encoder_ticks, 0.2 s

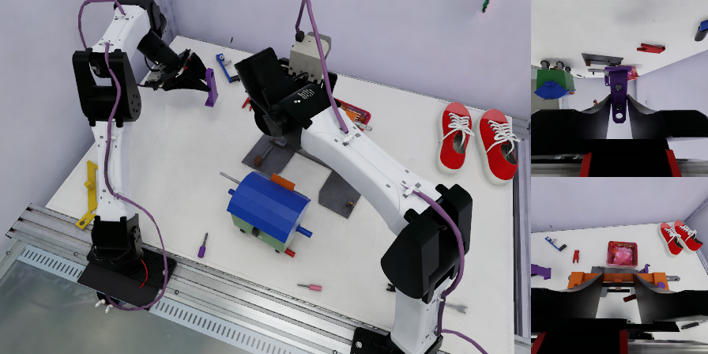R joints 57 111 109 -43 60 37, 367 16 271, 92 -16 -35, -16 -99 5, 59. L joints 17 138 131 -91 39 -76, 452 306 139, 8 -63 -77, 99 11 2, 31. Camera -153 -67 800, 50 17 -85, 33 -94 1
2697,3307,3294,1560,2731,2474,59,2247,3616,3535,1014,2488,1183,31

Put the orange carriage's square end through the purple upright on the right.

2694,3375,3255,1727,2773,2471,18,2247,3616,3535,1014,2488,1183,0
